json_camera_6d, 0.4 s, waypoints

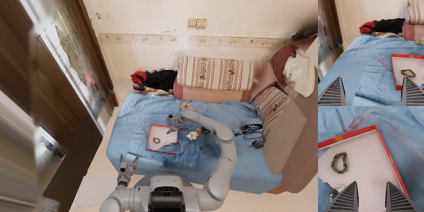R 94 223 1357, -31 47 83, 51 -65 56, 59. L -220 377 1130, 2 -45 89, 100 1 -2, 119. Camera 1273, -2 -66 -75
{"right": {"position": [0.094, 0.223, 1.357], "rotation": [-0.804, -0.594, 0.042, 0.511, -0.652, 0.560], "gripper": 0.059}, "left": {"position": [-0.220, 0.377, 1.130], "rotation": [-0.001, -0.893, -0.450, 1.000, 0.008, -0.018], "gripper": 0.119}}

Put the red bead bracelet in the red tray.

{"right": {"position": [0.213, 0.189, 1.409], "rotation": [-0.865, -0.501, -0.043, 0.379, -0.705, 0.599], "gripper": 0.060}, "left": {"position": [-0.220, 0.377, 1.130], "rotation": [-0.001, -0.893, -0.450, 1.000, 0.008, -0.018], "gripper": 0.119}}
